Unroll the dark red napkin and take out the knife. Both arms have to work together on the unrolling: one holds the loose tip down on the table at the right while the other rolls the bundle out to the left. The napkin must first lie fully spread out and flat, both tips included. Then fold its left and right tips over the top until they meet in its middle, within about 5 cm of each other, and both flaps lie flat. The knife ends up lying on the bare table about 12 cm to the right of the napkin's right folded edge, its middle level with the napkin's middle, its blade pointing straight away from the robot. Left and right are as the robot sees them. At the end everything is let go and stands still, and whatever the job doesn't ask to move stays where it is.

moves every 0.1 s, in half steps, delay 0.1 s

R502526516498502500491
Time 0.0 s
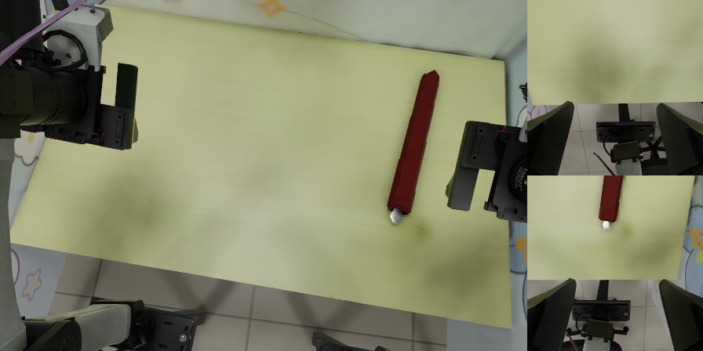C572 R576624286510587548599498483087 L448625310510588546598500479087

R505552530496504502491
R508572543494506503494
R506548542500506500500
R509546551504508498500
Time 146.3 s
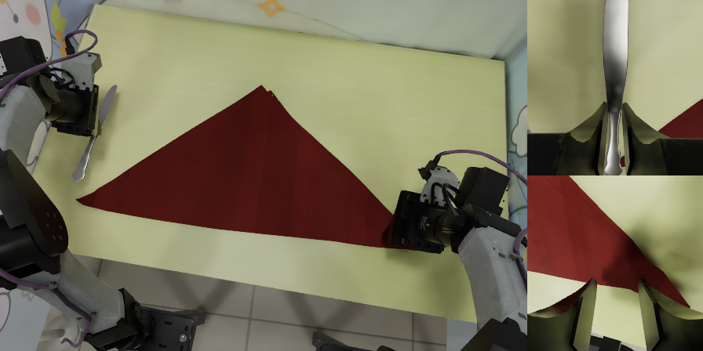C572 R569696283479592532596526486043 L415689340510592539598499479015

R514516501495500494500
R514514501495500494500
R510508501
R508504501
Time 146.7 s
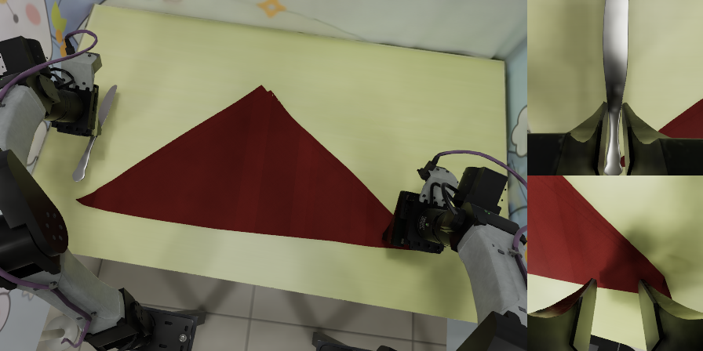C572 R570697283480593531596526486043 L415689340510592539598499479015

R508504503
R506504501
R506504501
R508504501
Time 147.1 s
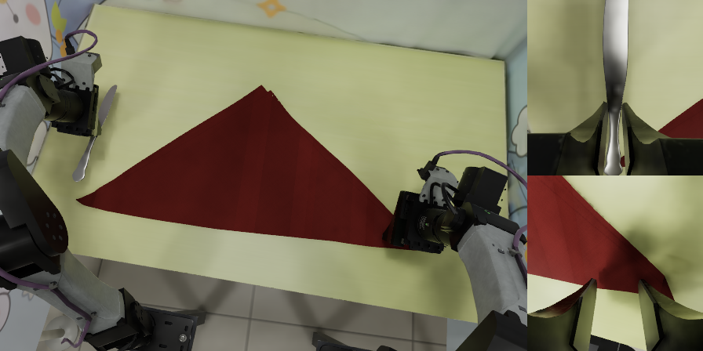C572 R570697283479593531596526486043 L415689340510592539598499479015

R508504501
R508504501
R506504501
R506504501
R506504501
R508490501
R510478499
R521470494
R533462489
R538468482
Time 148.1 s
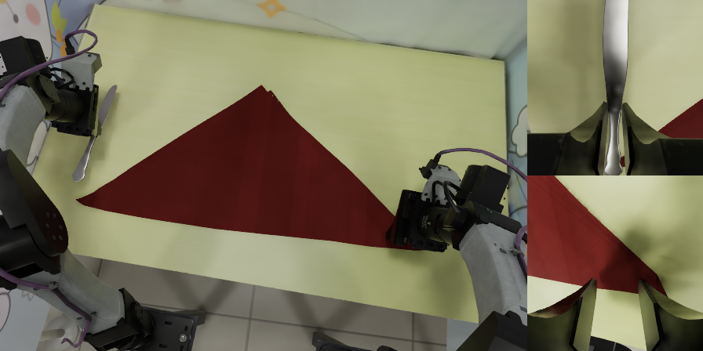C572 R572696283482593531596523487043 L415689340510592539598499479015

R538478478
R526492479
R516502484499498506500
R509502489499498510500
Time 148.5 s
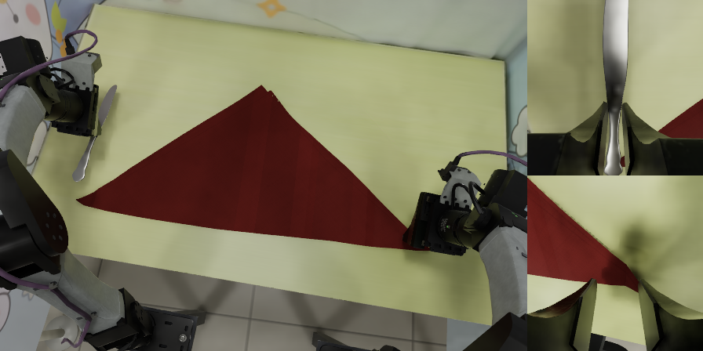C572 R579695282485594531597521486043 L415689340510592539598499479015

R510498495501498512500
R510492497503500512500
R508486503505500512500
R506484501505498512500
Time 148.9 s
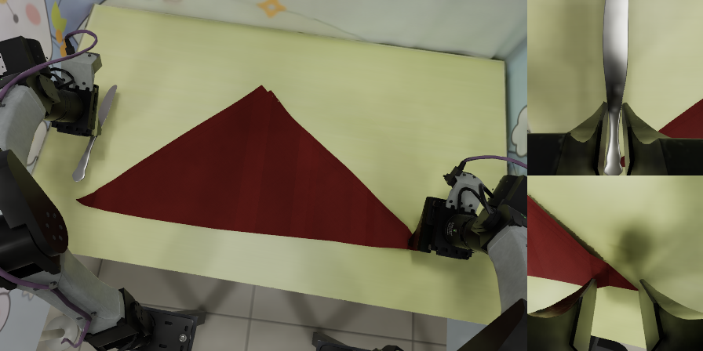C572 R583698280484594530597521485043 L415689340510592539598499479015

R504484502503498512500
R504484500503498512500
R498484498501500512500
R492484499501500512500
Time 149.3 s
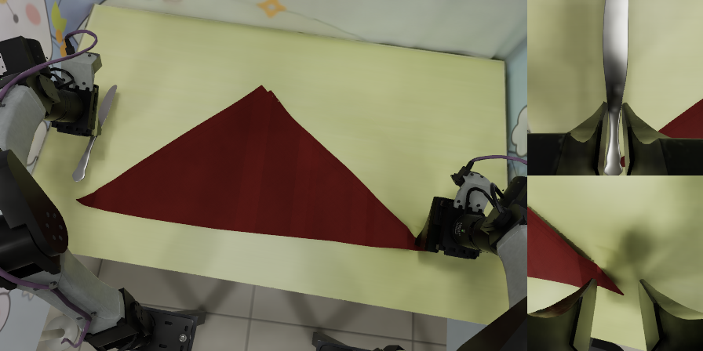C572 R586698280483594531597522486043 L415689340510592539598499479015

R488484497501500512500
R486484497501500512500
R486484497501502512500
R486484499501502512500
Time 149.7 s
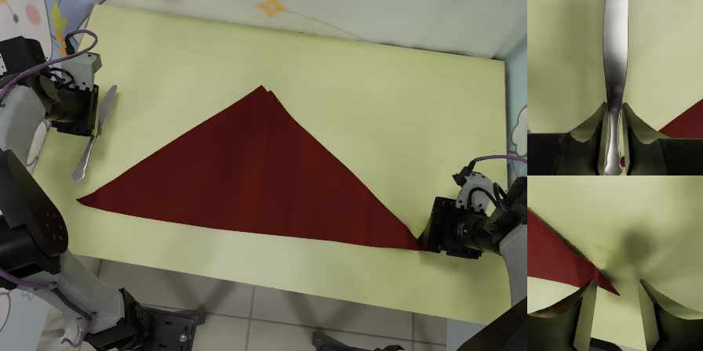C572 R587698280483594531597522487043 L415689340510592539598499479015

R486486499501502512500
R488490499501502510500
R490494499501502506500
R494496499
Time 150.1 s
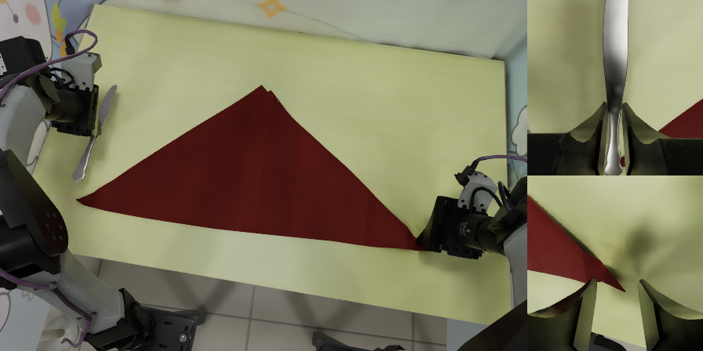C572 R585696280479593531596526487043 L415689340510592539598499479015

hold
hold
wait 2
R500494500498500484491
R498488500497500470491
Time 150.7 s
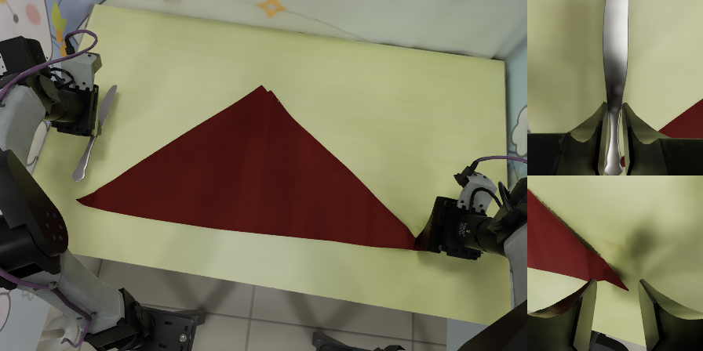C572 R585696280478592531595528486042 L415689340510592539598499479015

R494488499496500458494
R490494499495500450500
R496506500495504446500
R504510504494506442500
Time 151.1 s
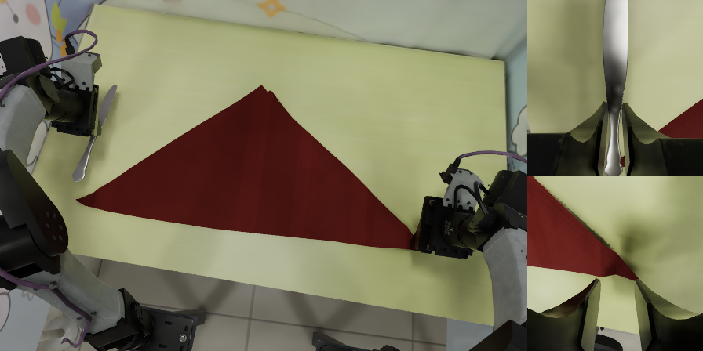C572 R580694279490595528598514489035 L415689340510592539598499479015

R517508504499508454500
R525508508501510456500
R529510509503510455500
R525508508504508461500
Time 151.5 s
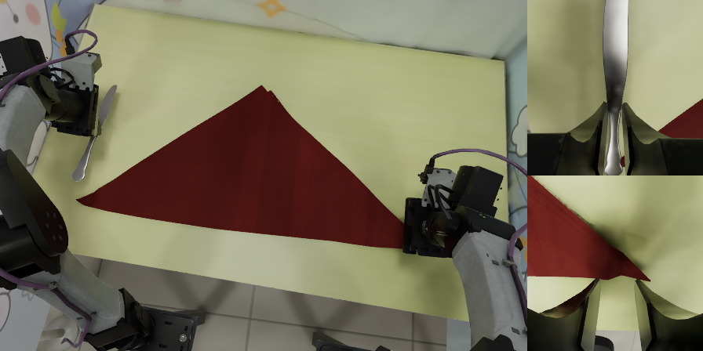C572 R578696278506597524599496489035 L415689340510592539598499479015

R523508510505504469500
R527504511508506477500
R523506512508504481500
R519510510506502483500
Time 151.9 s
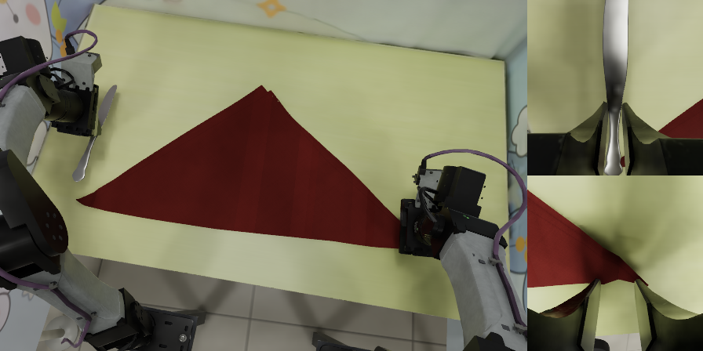C572 R579697279515596523599488488035 L415689340510592539598499479015

R517510506507502485500
R515508507505502487500
R515506507505502487500
R515504507505502487500
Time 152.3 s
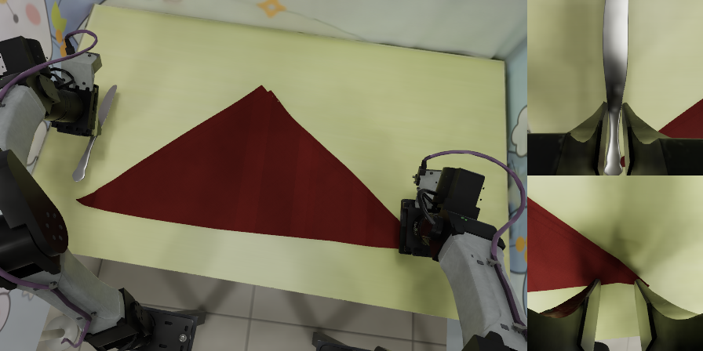C572 R580698279516596523598487488035 L415689340510592539598499479015

R515504507505502487500
R515504507505502487500
R513502505503502490500
R513502505503500490500
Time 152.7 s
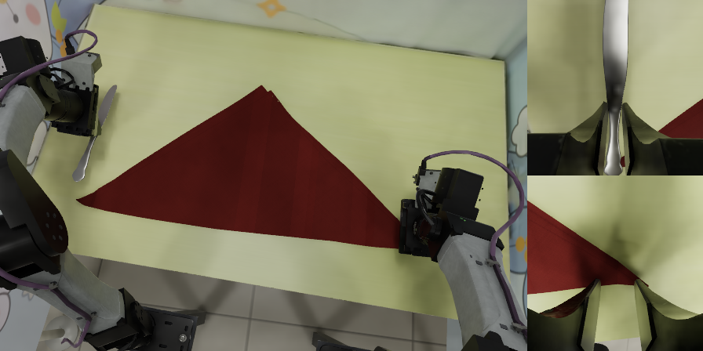C572 R580698279517596524598485487035 L415689340510592539598499479015

R513502505503500492500
R513502505503500494500
R513502505501502494500
R513502505501502494500
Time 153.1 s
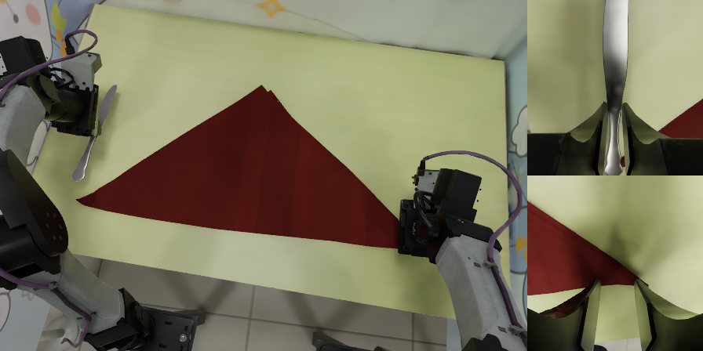C572 R580698279518595525598484487035 L415689340510592539598499479015

R513502505501502494500
R513502505501500494500
R513502505501500494500
R511502505501500494500
R508490503501500494500
R506478501501500494500
R512474501503502510500
R516472498505500526500
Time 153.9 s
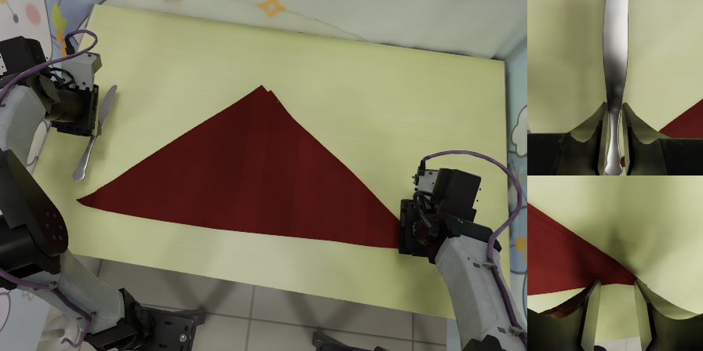C572 R580698279520595525598483487035 L415689340510592539598499479015

R518474500508498543500
R514478501509494551500
R494488501505488546500
R480500498501484546500
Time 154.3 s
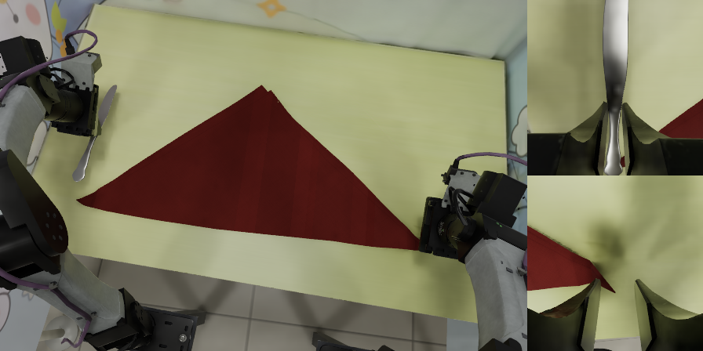C572 R588695279511595529598495480035 L415689340510592539598499479015

R478502496503484548500
R485500495505488548500
R486498497507490554500
R480496500508490561500
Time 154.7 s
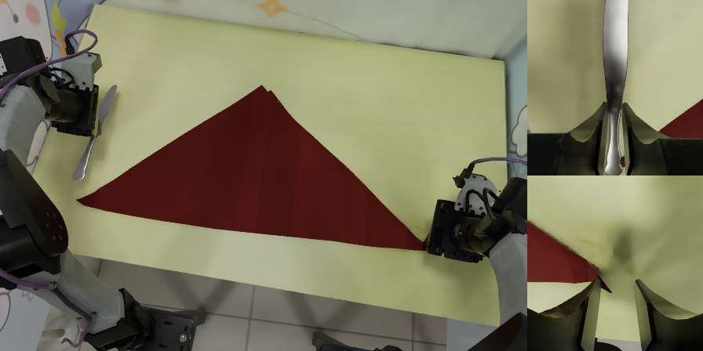C572 R589697278494595530598512482035 L415689340510592539598499479015

R474496503507490552500
R468494501508490537500
R464492502507490525500
R466494499504492522500
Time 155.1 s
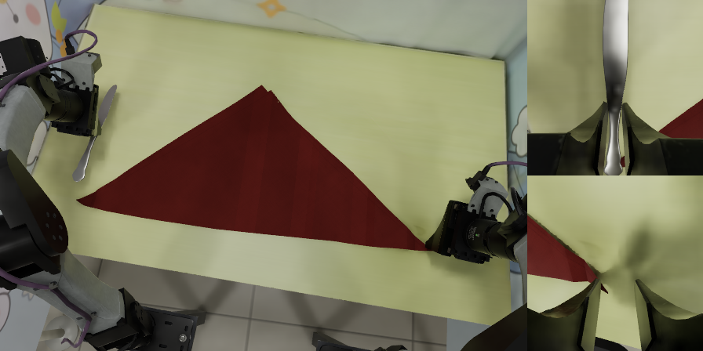C572 R590698279480592533595527483035 L415689340510592539598499479015

R470496497502494520500
R469496495500494520500
R471496495500494520500
R471496495500494520500
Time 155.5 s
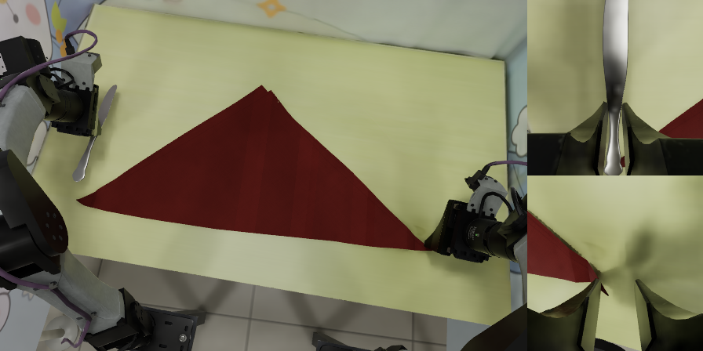C572 R589697279478592533595528484035 L415689340510592539598499479015

R473494495500496518500
R477496494499498514500
R485496493497500510500
R494496497
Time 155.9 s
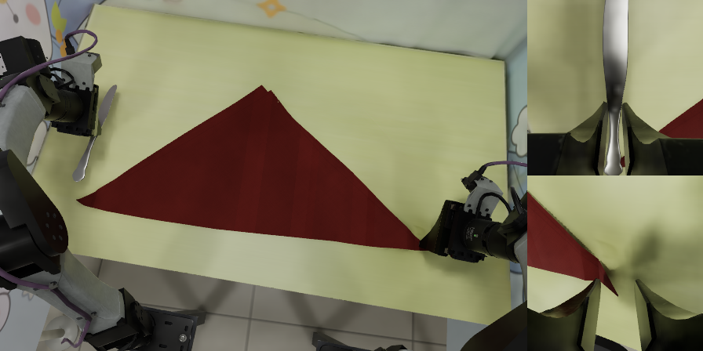C572 R586697279472590533593534487035 L415689340510592539598499479015

hold
R504498502
R506498503
R508498503
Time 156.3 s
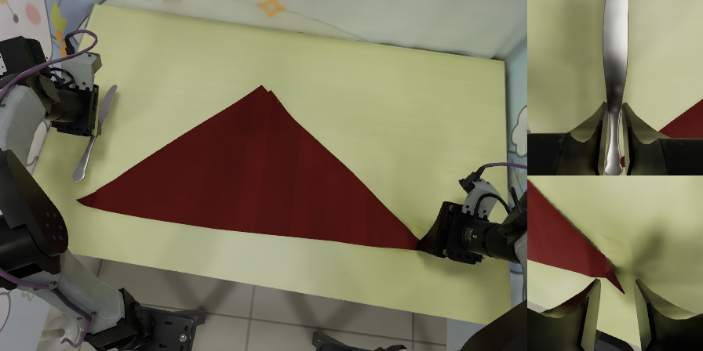C572 R585697278469590532592537486035 L415689340510592539598499479015

R508498503
R508498503
R506498503
R506498503
R504500504
R504500502
R504500502
hold
R498502502502500502477
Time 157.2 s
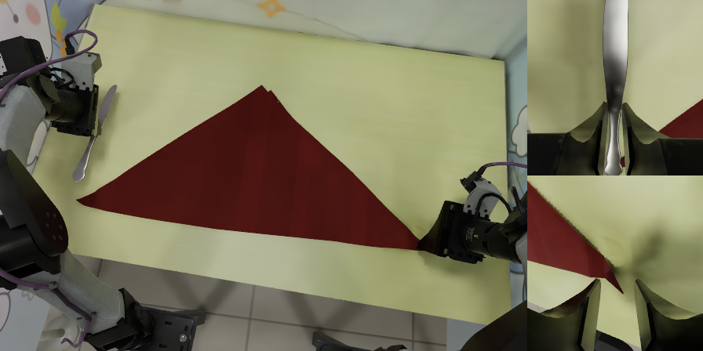C572 R585697278469590532592537486035 L415689340510592539598499479015

R494504505503500506477
R489504507503500510486
R483504510503500514500
R479502510504500516500
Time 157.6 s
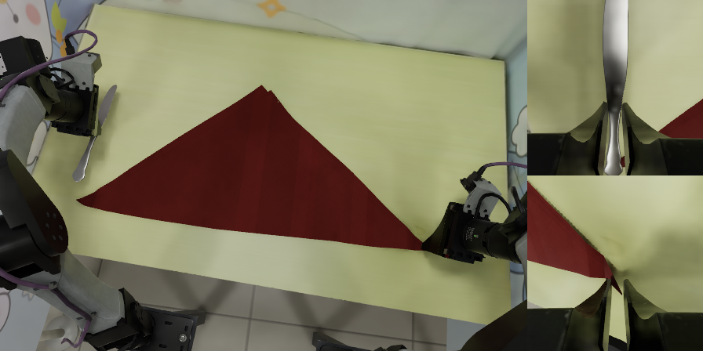C572 R585697279469589532592537486012 L415689340510592539598499479015

R475502511503500514500
R473500511503500512500
R477502508503500510500
R481502506503500510500
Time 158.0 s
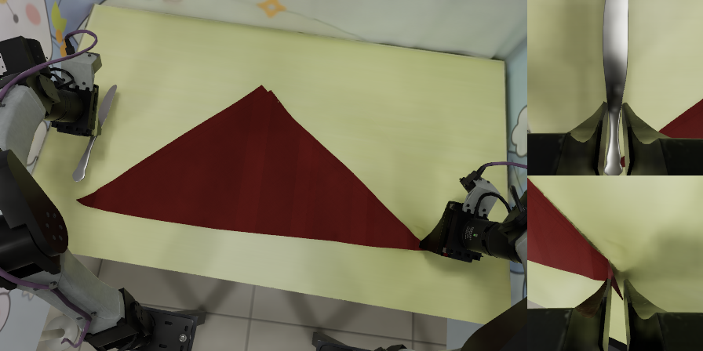C572 R584697279466588533591540486012 L415689340510592539598499479015

R481502506501500510500
R483502506501500508500
R482504504501500508500
R482504504501500508500
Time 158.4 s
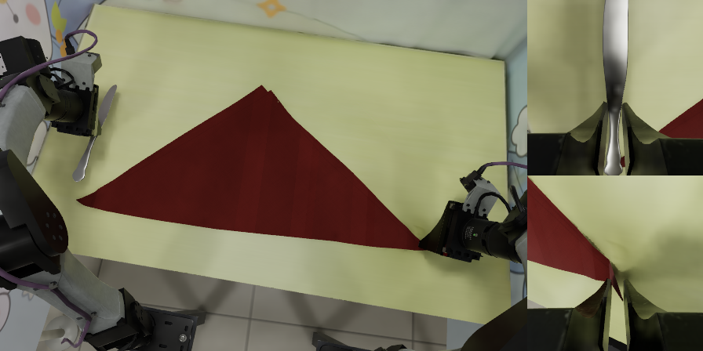C572 R584697280466588534590540486012 L415689340510592539598499479015

R484504504501498508500
R486504501
R490504501
R494502499
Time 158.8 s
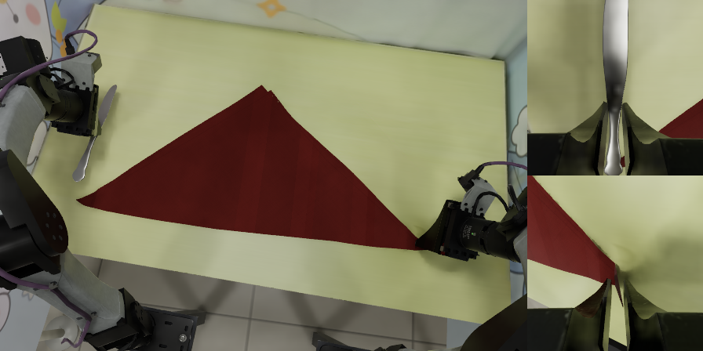C572 R582697280463587534589543486012 L415689340510592539598499479015

R496500498
R498502496
R500502496
R500502496
R500502496
R498502496
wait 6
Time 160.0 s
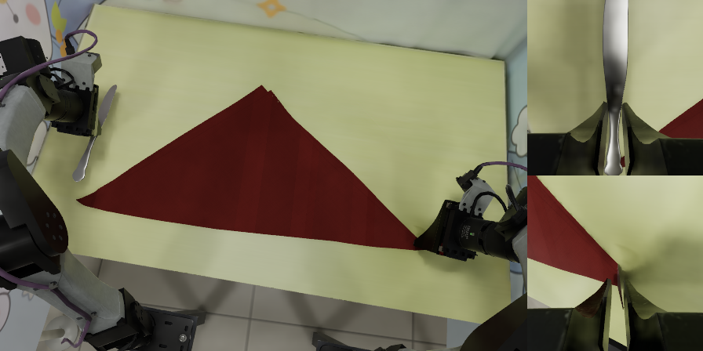C572 R581698280462586534589544487012 L415689340510592539598499479015

R502500500500500498488 L520502476
R502500500500500498488 L537506452
L544506443
L552494442
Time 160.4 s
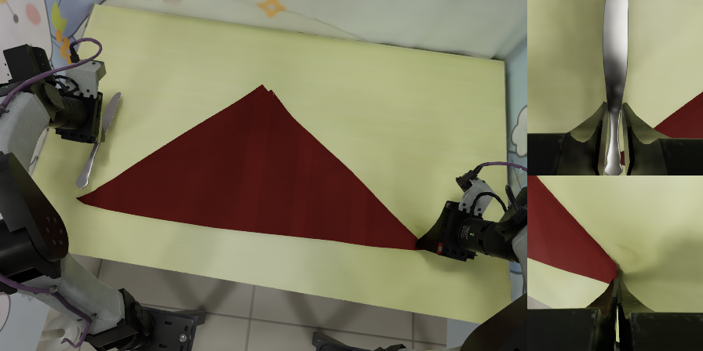C572 R581698280462586534589544487000 L418692335511593536598497479015

L551488451511498505490
L543492453509498505490
L545496449506496503490
L543498449506496503490
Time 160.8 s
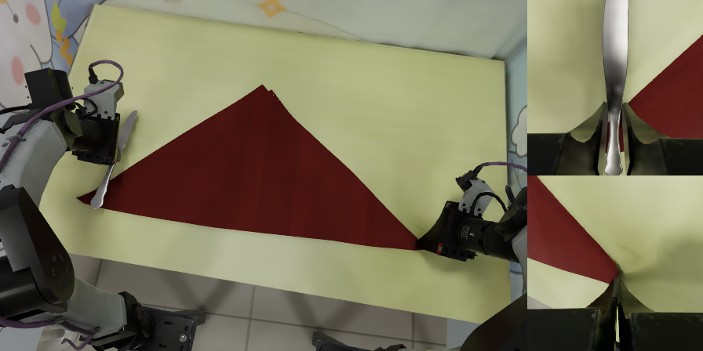C572 R581698280462586534589544487000 L426692325512592537597497476015

L539500450504494504490
L543500445504494504490
L545502445506494503490
L541504448504494504490
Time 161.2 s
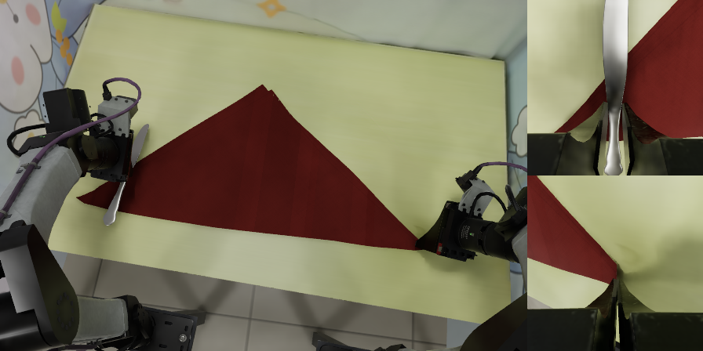C572 R581698280462586534589544487001 L434693316512592538597498476015

R486478501499500490500 L536514456504494504490
R468456505498498482500 L527526467504494504490
R454432507498498476500 L516530476502494504490
R452420507499500472500 L505524489502494504490
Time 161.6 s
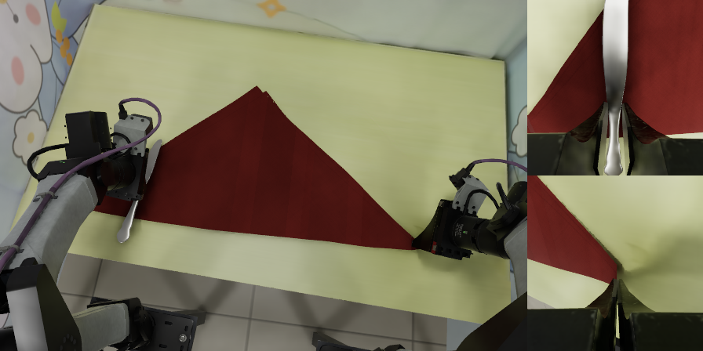C572 R578695281466588533591539489001 L440696308512592537597498476015

R453426497495506474500 L498514504506494503490
R449432493491508475500 L498512502504494504490
R445436490489508473500 L498512496
R445436492489508471500 L499510494
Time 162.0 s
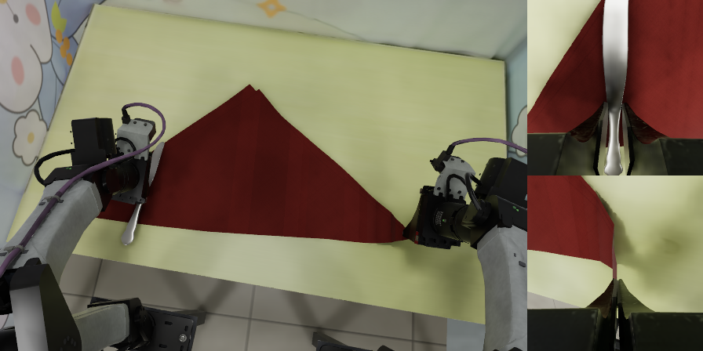C572 R569684283479592533596525492000 L441697309511591539597498477015

R447432495491510467500 L499508494
R452426503494514462500 L499508492
R458430502496514462500 L499508492
R456436500496516460500 L499508494
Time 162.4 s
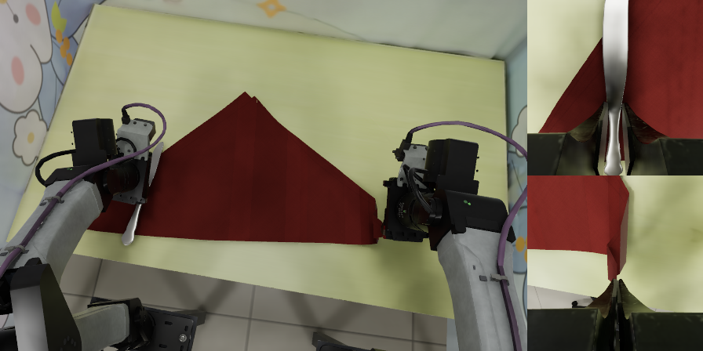C572 R557676284492595529599510495001 L441698308510591539597499478015

R454442499496518456500 L500504498
R462452498496518460500
R462464498494520456500 L498502496
R460474502493518452500 L498502496
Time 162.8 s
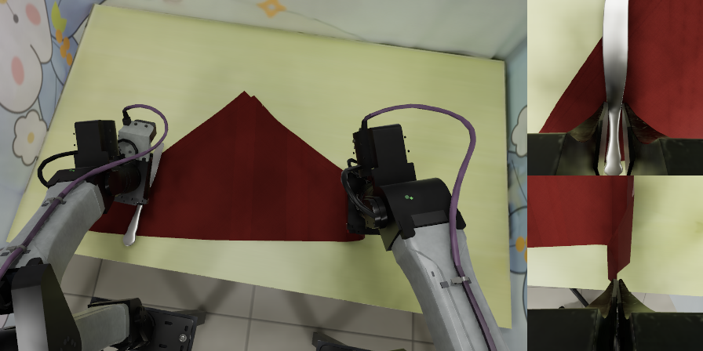C572 R545668286509595529600492495001 L441698308510591540598499478015

R466478501496518456500 L498502496
R466488501497518454500 L498502496
R466498499497518452500 L498502496
R470500503498516456500 L498502496
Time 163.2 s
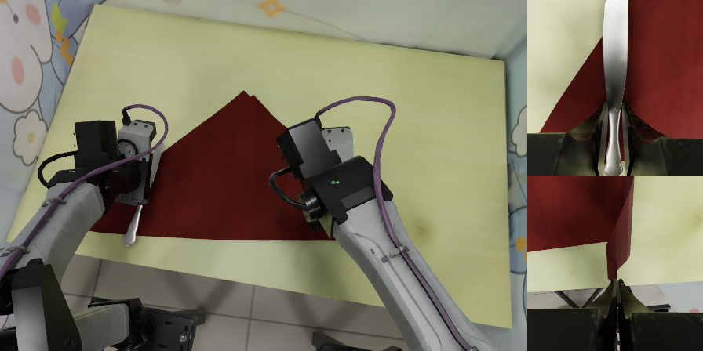C572 R534667286527593526596473495000 L441698308509591540598499479015

R466510505500516460500 L498502496
R471514507502514462500 L498502496
R471516509502514464500 L500502496
R473520511505512469500
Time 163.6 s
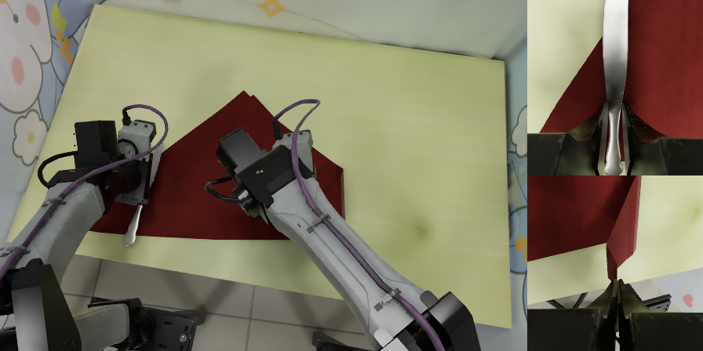C572 R524672287543587523590457495000 L441698308509591540598499479015

R485514510506510475500 L498502496
R493510511506510479500 L500502496
R497506510506510483500
R497504512507508485500
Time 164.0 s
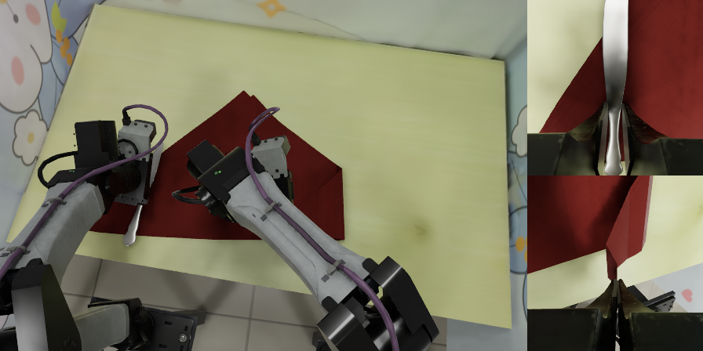C572 R518677287550584522586449495000 L441698308509591540598499479015

R501500512507508485500
R501498512507508485500
R501498512507508487500
R501500514507506487500
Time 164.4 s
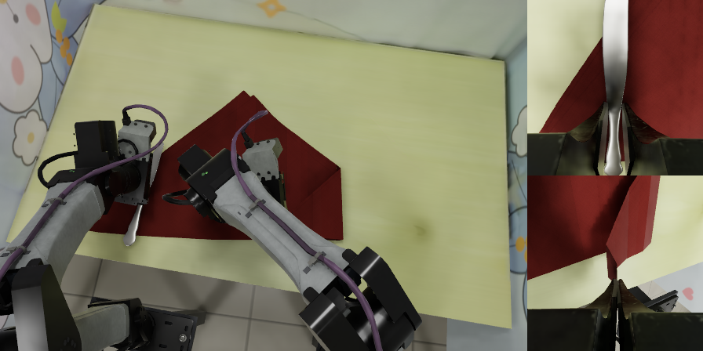C572 R516680287553582521585447495000 L441698308509591540598499479015

R503500514507506487500
R507496513507506487500
R509492513507506489500
R511488513507506489500
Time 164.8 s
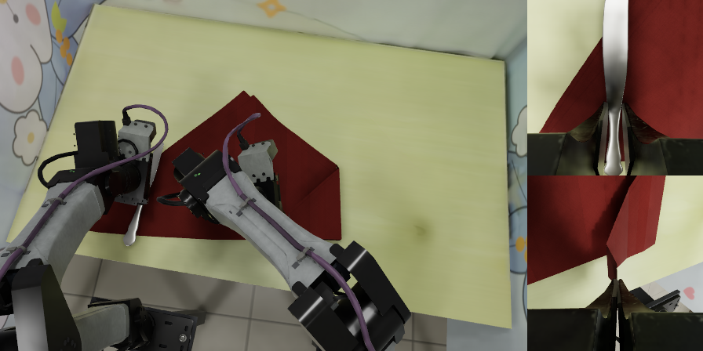C572 R515681287554581521584446495000 L441698308509591540598499479015

R513486513507506489500
R513488513507506489500
R513488513507506489500
R511490513507506493500
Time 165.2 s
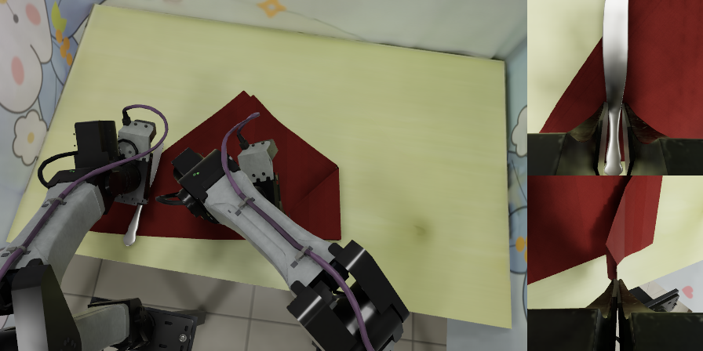C572 R515681287556580521583444494000 L441698308509591540598499479015

R507494511508504495500
R503496510508504497500
R501498510506502499500
R499500510
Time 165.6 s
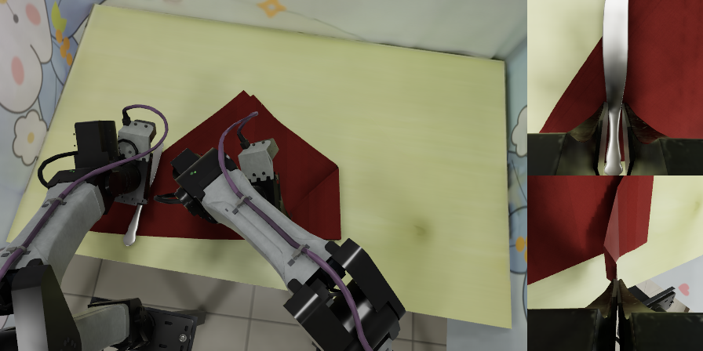C572 R516680287558578521581442493001 L441698308509591540598499479015

R499500508
R499500508
R499500508
R499500508
R499500506
R499500506
R497500506
R496502504
R496500504
R496500504
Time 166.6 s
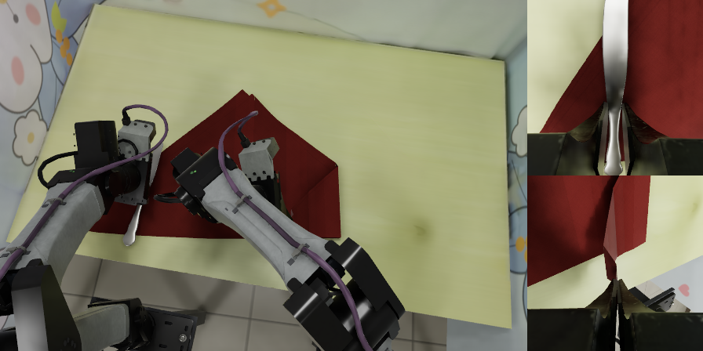C572 R516680288559578522581441492001 L441698308509591540598500479015

hold
hold
hold
hold
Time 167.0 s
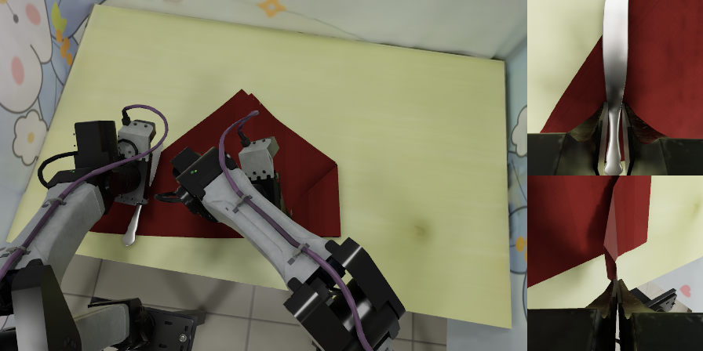C572 R516680288558578522581442491001 L441698308509591540598500479015

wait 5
R486518497
R471538495502498500500
R459554494
R453564493502498498500
R459554492
R465544492504496500500
